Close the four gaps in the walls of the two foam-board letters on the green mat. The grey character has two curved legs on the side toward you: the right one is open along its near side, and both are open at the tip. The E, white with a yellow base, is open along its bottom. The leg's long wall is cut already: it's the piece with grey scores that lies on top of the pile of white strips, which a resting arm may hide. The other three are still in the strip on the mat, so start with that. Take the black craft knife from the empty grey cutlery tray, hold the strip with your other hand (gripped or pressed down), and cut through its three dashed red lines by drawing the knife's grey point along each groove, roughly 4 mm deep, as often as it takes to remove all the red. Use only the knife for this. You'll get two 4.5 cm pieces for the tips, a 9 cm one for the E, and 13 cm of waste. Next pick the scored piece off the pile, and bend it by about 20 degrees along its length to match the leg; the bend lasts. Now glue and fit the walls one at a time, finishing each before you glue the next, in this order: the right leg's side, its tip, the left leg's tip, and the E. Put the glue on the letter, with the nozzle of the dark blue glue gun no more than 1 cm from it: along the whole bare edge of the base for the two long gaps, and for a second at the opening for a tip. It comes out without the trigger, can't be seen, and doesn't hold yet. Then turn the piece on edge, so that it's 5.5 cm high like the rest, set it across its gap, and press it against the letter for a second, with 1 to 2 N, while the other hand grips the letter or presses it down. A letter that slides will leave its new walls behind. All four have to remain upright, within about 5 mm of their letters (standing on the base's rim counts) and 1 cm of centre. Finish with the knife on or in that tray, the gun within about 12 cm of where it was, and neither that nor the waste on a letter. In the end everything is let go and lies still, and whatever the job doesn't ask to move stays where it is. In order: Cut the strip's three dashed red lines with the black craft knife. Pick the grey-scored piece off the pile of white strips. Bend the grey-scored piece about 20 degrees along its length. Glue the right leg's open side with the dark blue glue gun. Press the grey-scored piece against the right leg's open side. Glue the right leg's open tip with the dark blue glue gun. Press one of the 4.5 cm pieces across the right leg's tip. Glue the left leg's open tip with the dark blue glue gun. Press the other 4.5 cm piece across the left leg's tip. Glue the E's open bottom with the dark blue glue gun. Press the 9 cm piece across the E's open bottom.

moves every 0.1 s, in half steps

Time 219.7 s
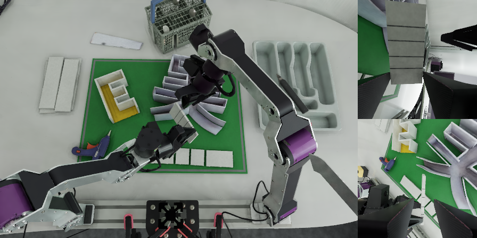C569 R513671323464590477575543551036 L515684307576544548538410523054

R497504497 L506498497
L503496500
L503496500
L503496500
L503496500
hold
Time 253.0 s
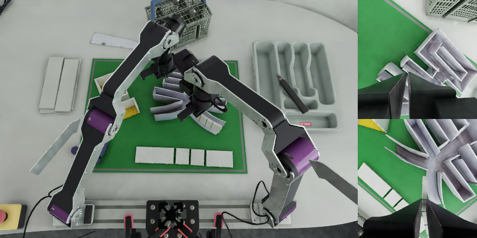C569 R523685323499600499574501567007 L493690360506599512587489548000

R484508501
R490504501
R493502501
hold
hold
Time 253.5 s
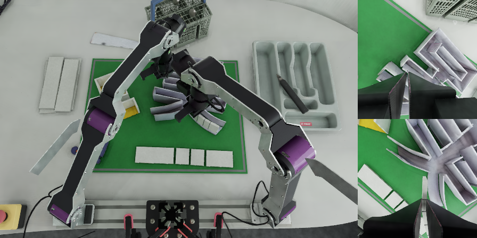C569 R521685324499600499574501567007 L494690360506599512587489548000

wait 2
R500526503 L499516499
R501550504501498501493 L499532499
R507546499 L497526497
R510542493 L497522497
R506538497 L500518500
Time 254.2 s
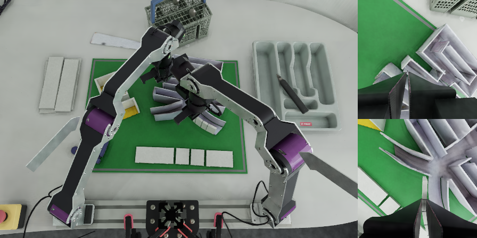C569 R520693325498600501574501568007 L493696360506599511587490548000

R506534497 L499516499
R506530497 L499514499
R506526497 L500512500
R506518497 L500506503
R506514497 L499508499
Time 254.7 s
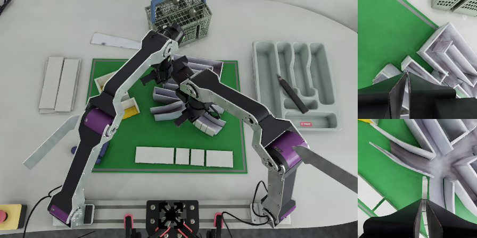C569 R520699324498600500574501568007 L493698360506599511587489548000

R506514500 L497514497
R506512500 L496518496
R506508497 L496522493
R506504497 L494526492
R504502499 L493530490
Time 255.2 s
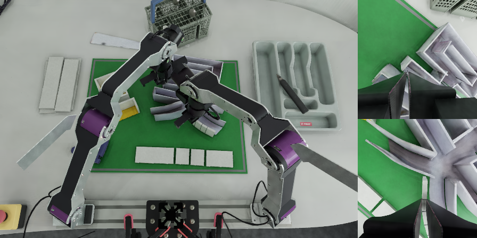C569 R520700324498600500574501568007 L493698360508599514587487547000

R504502499 L493528490
R504502499 L493528490494500503500
R503502500 L493528490494500503500
L494528492493500504500
L494528492493500504500
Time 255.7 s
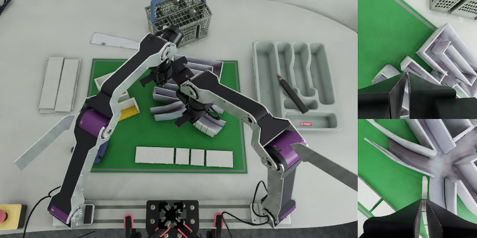C569 R521700324498600500573501568007 L493698360508599515587486547000

L494528492494500503500
L494528492494500503500
L493528490493500504500
L494528492493500504500
L496528493494500503500
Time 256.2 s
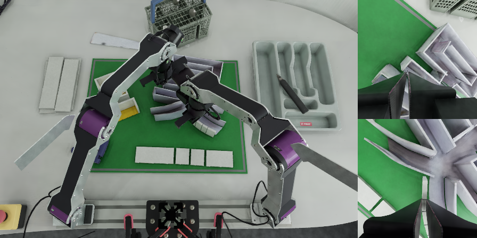C569 R521700324498600500573501568007 L493698360508599515587486547000

R503502500500500500508 L494528492494500503500
R504504501 L494528492493500504500
R504504501 L493528490493500504500
R506504500 L494528492494500503500
R504506499 L494528492494500503500
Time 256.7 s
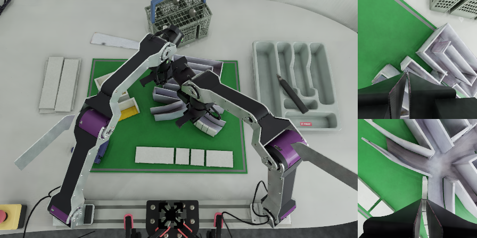C569 R521701325498600500573501568007 L493698360508599515587486547000

R501508499 L494528492493500504500
R501508499 L494528492493500504500
R501508499 L494528492493500504500
R501508499 L494528492494500503500
R501508499 L494528492494500503500
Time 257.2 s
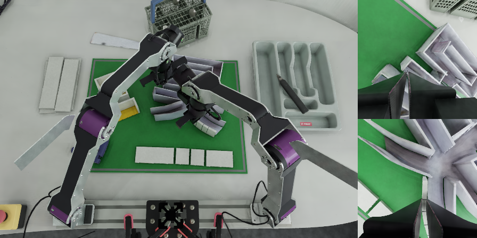C569 R522702325498600500573501568007 L493698360508599515587486547000

R501510499 L494528492493500504500
R501510499 L494528492493500504500
R500500500 L494528492494500503500
L494528492494500503500
L494528492493500504500
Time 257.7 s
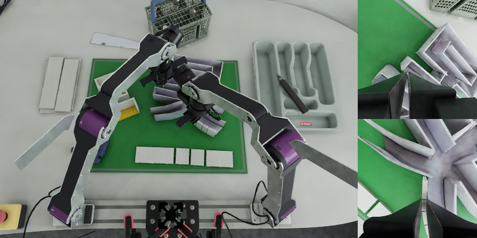C569 R522703325498600500573501568007 L493698360508599515587486547000

L494528492493500504500
L494528492494500503500
R503500497499500499490 L494528492494500503500
R503498494 L494528492493500504500
R504498499 L494528492493500504500
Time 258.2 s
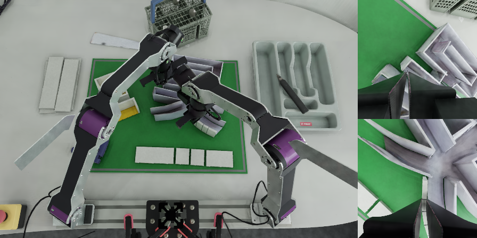C569 R522702325498600500573501568007 L493698360508599515587486547000

R504498501 L494528492493500504500
R504498501 L494528492494500503500
L494528492494500503500
L494528492493500504500
L494528492493500504500
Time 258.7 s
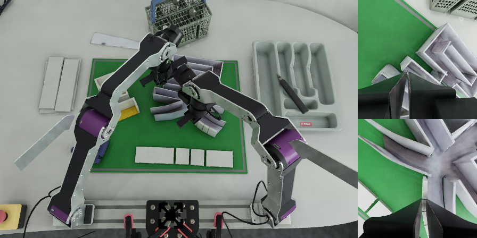C569 R522702325499600499573501568007 L493698360508599515587486547000

L494528492494500503500
L494528492494500503500
L494528492493500504500
L494528492493500504500
L494528492494500503500
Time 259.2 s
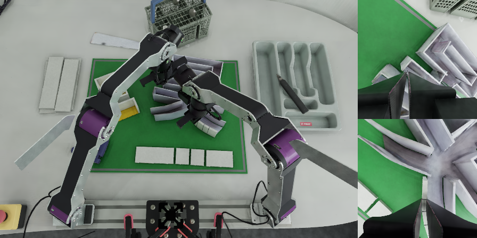C569 R522702325499600499573501568007 L493698360508599515587486547000

L494528492494500503500
L494528492493500504500
R500498500 L494528492493500504500
L494528492494500503500
L494528492494500503500
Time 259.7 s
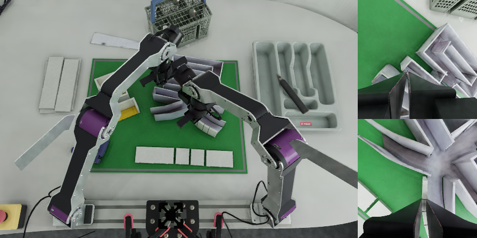C569 R523702325499600499573501568007 L493698360508599515587486547000

L494528492493500504500
L494528492493500504500
L494528492493500504500
L494528492494500503500
L494528492494500503500
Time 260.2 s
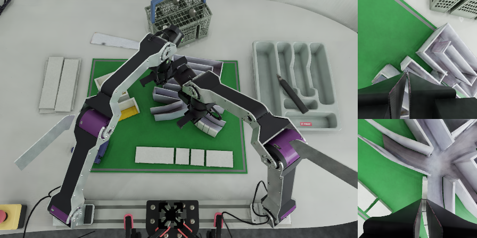C569 R523702325499600499573501568007 L493698360508599515587486547000

L494528492493500504500
L494528492493500504500
L494528492494500503500
R500498500 L494528492494500503500
R501500501 L494528492493500504500
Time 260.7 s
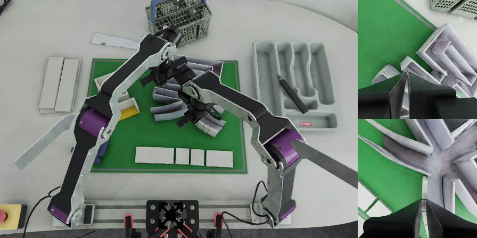C569 R523702325499600499573501568007 L493698360508599515587486547000

L494528492493500504500
L494528492494500503500
R500500503 L494528492494500503500
R500500503 L494528492493500504500
R501500501 L494528492493500504500
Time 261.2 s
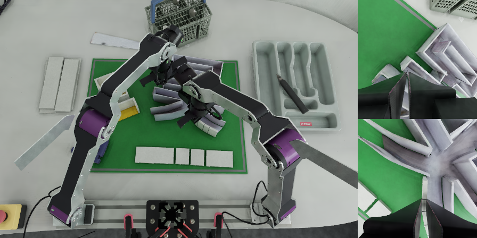C569 R523702325499600499573501568007 L493698360508599515587486547000

R501500501 L494528492494500503500
L494528492494500503500
R501500501 L493528490493500504500
R501500501 L494528492493500504500
R503500503 L494528492493500504500
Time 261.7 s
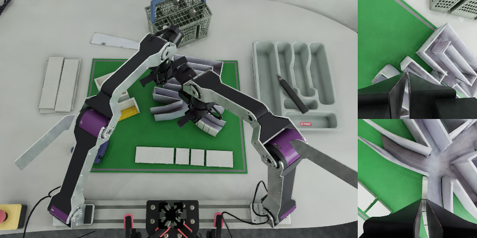C569 R523702325499600499573501568007 L493698360508599515587486547000

L494528492494500503500
L494528492494500503500
L494528492493500504500
R503500503 L494528492493500504500
R503500503 L494528492493500504500
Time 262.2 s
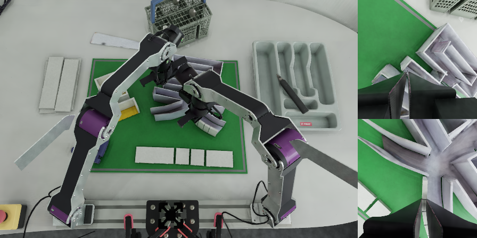C569 R523702325499600499573502568007 L493698360508599515587486547000

R500500500 L494528492494500503500
L494528492494500503500
L494528492493500504500
L494528492493500504500
L494528492493500504500
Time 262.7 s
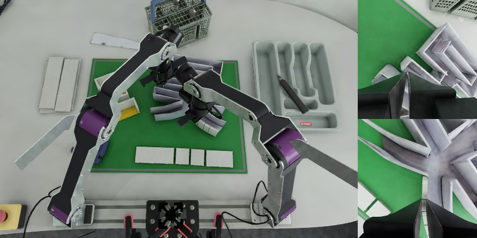C569 R523702326499600499573502568007 L493698360508599515587486547000

L494528492494500503500
L494528492494500503500
L494528492493500504500
L494528492493500504500
L494528492494500503500
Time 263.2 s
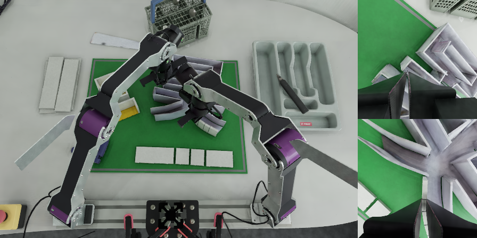C569 R523702326499600499573501568007 L493698360508599515587486547000

L494528492494500503500
L493528490493500504500
L494528492493500504500
L494528492493500504500
L494528492494500503500
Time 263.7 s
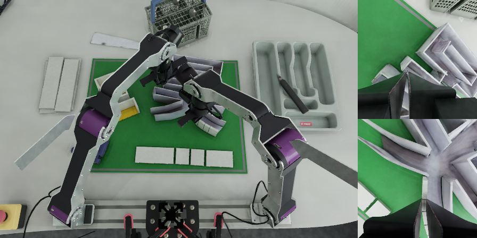C569 R523702326499600499573501568007 L493698360508599515587486547000

L494528492494500503500
L493528490493500504500
L494528492493500504500
L494528492493500504500
L494528492494500503500
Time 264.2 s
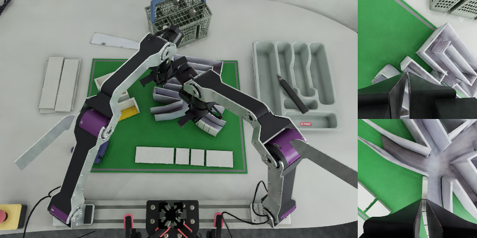C569 R523702326499600499573501568007 L493698360508599515587486547000

L494528492494500503500
L494528492493500504500
L494528492493500504500
L494528492493500504500
R500500500500500500515 L494528492494500503500
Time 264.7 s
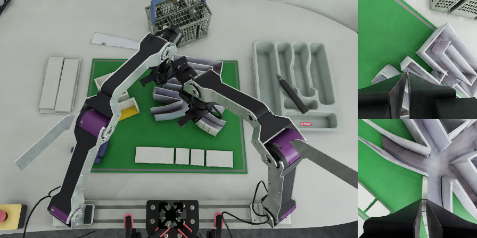C569 R523702326499600500573501568008 L493698360508599515587486547000

R500500500500500500515 L494528492494500503500
R499500499499500501510 L494528492493500504500
L494528492493500504500
L494528492494500503500
L494528492494500503500
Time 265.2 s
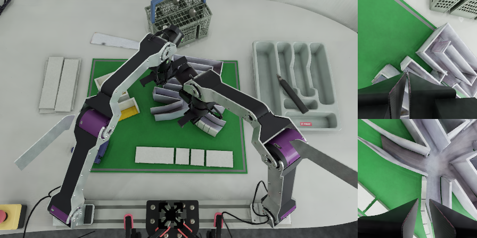C569 R523702326499600500573501568020 L493698360508599515587486547000

R500484500 L493526493493500504500
R500468500 L494522494493500504500
R499452504 L494518497494500503500
R497444506 L496514499496500504500
R497436506 L496504499
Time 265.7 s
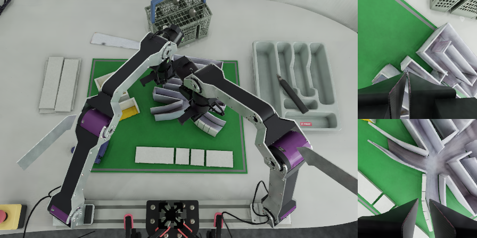C569 R524694325500600498573501568020 L493698360507599514587487547000

R497432506 L496494499
R497454506 L487470499
R497480506 L479448501
R500496500 L460442494503504500540
R500500500 L445446487506510500540
